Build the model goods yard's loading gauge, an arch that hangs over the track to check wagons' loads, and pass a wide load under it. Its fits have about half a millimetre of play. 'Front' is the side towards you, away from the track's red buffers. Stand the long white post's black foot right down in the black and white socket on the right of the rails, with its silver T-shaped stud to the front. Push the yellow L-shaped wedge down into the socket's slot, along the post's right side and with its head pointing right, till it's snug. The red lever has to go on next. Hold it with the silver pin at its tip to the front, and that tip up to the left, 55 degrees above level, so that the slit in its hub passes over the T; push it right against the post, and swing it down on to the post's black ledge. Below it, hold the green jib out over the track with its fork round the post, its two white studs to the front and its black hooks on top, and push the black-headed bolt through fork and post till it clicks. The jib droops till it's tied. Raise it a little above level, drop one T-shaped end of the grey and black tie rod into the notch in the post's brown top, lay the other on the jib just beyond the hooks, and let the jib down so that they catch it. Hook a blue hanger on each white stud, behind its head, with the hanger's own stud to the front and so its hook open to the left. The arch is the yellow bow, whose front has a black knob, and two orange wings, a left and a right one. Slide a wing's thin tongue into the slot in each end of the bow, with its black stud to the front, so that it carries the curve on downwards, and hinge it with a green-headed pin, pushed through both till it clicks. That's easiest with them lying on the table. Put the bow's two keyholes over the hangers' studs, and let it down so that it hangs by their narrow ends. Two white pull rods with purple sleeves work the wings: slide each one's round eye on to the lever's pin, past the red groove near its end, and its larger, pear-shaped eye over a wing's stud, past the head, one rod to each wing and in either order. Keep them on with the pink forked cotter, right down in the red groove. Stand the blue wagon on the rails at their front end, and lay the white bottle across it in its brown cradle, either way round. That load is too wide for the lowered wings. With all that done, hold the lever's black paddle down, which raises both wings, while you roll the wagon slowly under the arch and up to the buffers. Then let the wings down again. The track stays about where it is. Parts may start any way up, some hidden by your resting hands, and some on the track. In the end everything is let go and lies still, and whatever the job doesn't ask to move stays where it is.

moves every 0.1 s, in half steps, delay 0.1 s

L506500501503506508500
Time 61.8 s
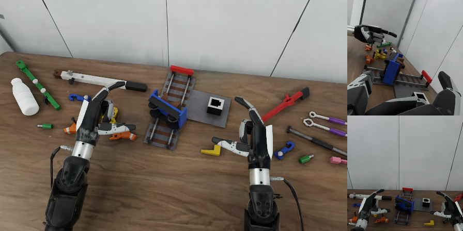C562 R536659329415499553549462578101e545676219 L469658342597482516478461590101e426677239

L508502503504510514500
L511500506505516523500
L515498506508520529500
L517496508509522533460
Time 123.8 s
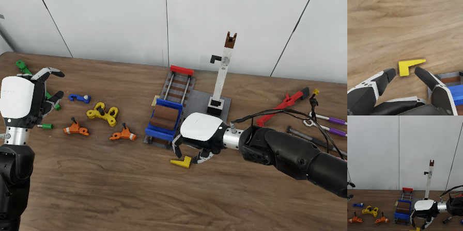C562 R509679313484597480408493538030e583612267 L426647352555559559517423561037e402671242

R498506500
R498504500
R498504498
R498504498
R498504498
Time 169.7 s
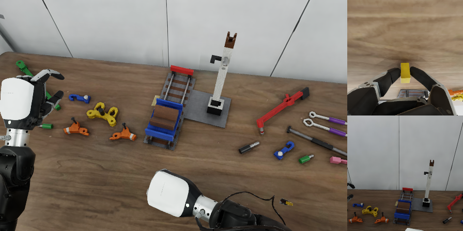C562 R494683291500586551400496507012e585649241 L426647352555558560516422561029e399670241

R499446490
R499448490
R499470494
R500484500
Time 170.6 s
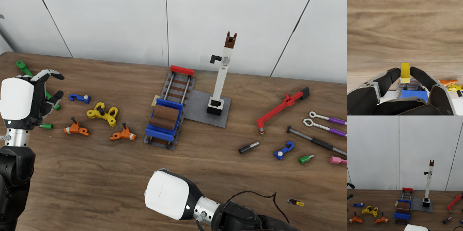C562 R494675289499586552400496506012e586646243 L426647352555558560516422561029e399670241

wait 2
R503492495495506505492
R508484487492512511492
R513476480489516520492
R518476471483520525492
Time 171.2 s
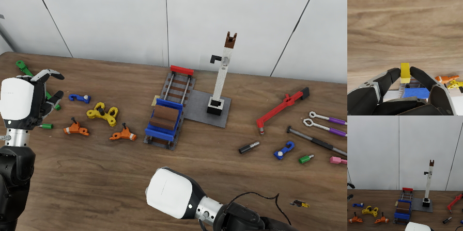C562 R495672289497587549401490512012e587646241 L426647352555558560516422561029e399670241

R520474471483522525492
R520474471481524525492
R521476477482524527492
R522478485482524527492e498536432
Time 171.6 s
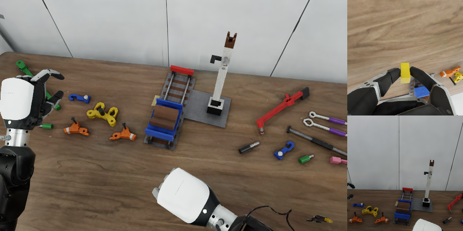C562 R499665284487592538408474531012e590649231 L426647352555558560516422561029e399670241

R526482500482524527492e491538435
R526486514484526527492
R528490528483524525492
R528490536484524527492
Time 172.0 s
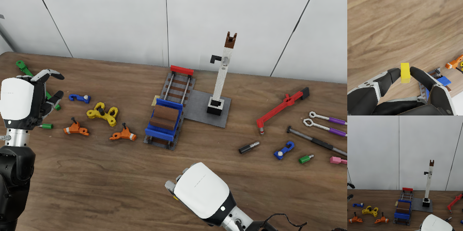C562 R504663285478593530418465546012e590654223 L426647352555558560516422561029e399670241

R533490544485526524492e471538466
R533492544483526525492e459546466
R530492542482526529492
R530494542484526527492
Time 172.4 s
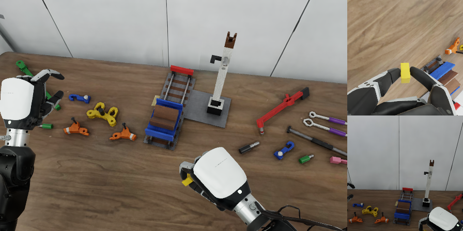C562 R510660293466591524434459563012e585659219 L426647352555558560516422561029e399670241

R533492544483528525492e456534490
R530492542484526527492e446540492
R526490541482526529493
R530492542482526527493
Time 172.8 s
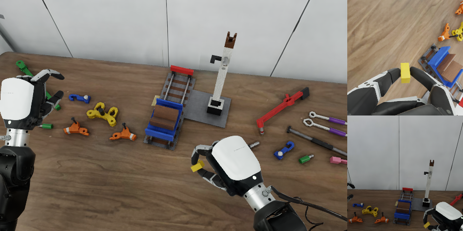C562 R518659302452586520457458579012e577665218 L426647352555558560516422561029e399670241

R531492544484526527493e445528512
R529490544483526525493e434532516
R525488545484526529493
R527488545484526529493
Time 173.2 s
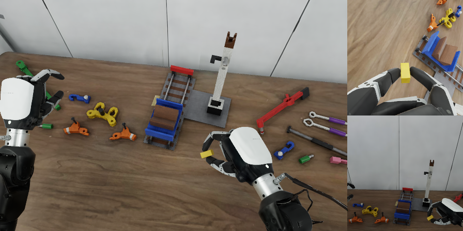C562 R523658308442580518476462589012e569669220 L426647352555558560516422561029e399670241

R530488552484524527493
R526490557484524527493
R526494567486524526493e407510558
R520496572488520528493
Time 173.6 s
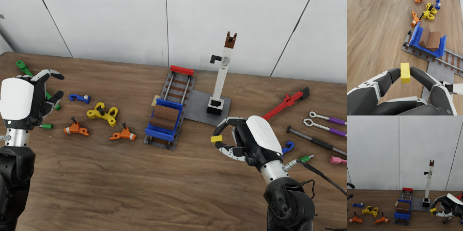C562 R531658319432571520500472596012e557671228 L426647352555558560516422561029e399670241

R515498561489516522493
R519500562490514516493e451486556
R518500568490514518493
R521502574490514518493
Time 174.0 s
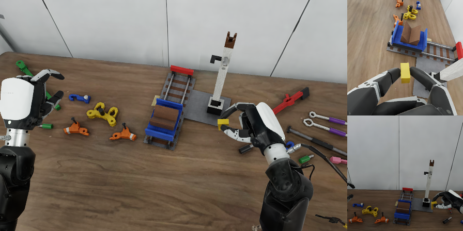C562 R535659331426563522514481597012e547669238 L426647352555558560516422561029e399670241

R511498549495510511493
R515500550494512511493e460478546
R517504558492514513493e455472553
R511502561490512518493
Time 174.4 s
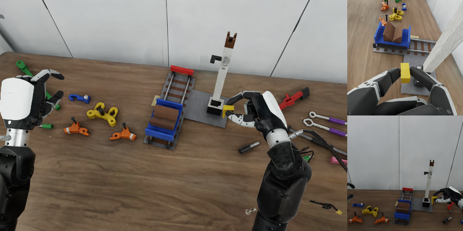C562 R540660340424559526523487596012e543666245 L426647352555558560516422561029e399670241

R502498544495506511493
R505502538497506507493
R507510531497506507493e466480529
R504514528497506507493e460478530
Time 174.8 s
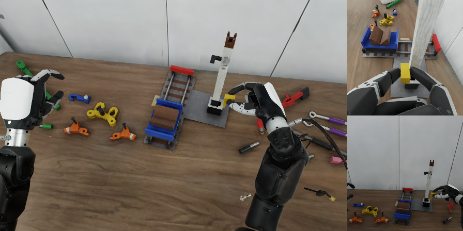C562 R543662348422556528530493595012e539661253 L426647352555558560516422561029e399670241

R493506523497504510493
R493506519499502506493
R498504512
R499508508e475488512
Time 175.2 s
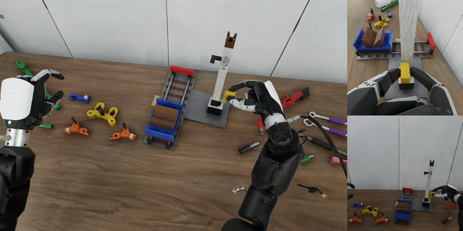C562 R542664351420552529532497595012e535658256 L426647352555558560516422561029e399670241

R499512506e471488512
R489512506499500504493
R489514506
R492510503
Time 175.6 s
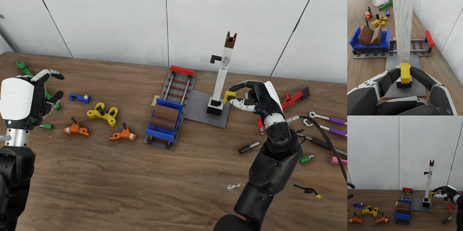C562 R542666352420552529532497595012e532657257 L426647352555558560516422561029e399670241

R496506503
hold
hold
hold
hold
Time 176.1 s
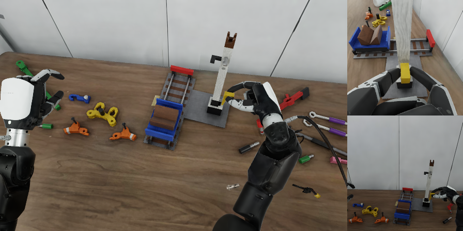C562 R542667352420552529532497595012e532657258 L426647352555558560516422561030e399670241

hold
hold
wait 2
R498504500502502500493
R498506500506504499493
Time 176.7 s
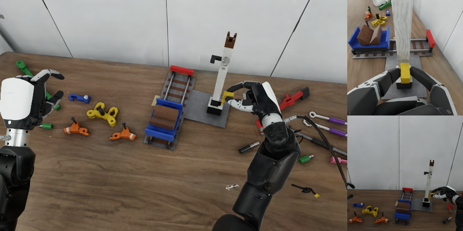C562 R542667353420552529533497594012e531657257 L426647352555558560516422561030e399670241

R494510501506504499493
R492514499506504499493
R494510499
R495506497
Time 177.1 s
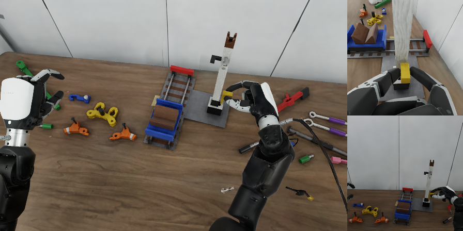C562 R540668354422552534535492593012e529658256 L426647352555558560516422561030e399670241

R502504498
R502502498
Re494496503
R502500498498502502493
R500498498496504503493e490498501
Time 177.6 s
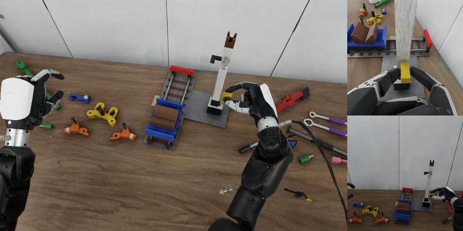C562 R541668353422552535536492593012e528659256 L426647352555558560516422561030e399670241

R495496497494504501493
R497496496496506501493
R498496498
R498498498
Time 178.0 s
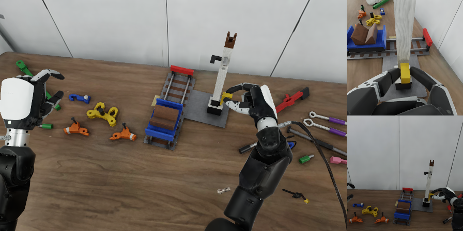C562 R541668353422552535538494592012e527658256 L426647352555558560516422561030e399670241

hold
hold
hold
hold
